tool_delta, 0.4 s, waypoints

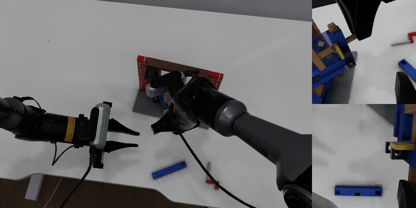R 55 741 269, -6 99 15, 92 -1 39, 9. L -54 737 230, 91 41 -1, -11 22 -97, 19. Camera 886, 0 92 40, 100 0 0

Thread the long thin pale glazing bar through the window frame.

R500499498500501499506 L500500500500500500501
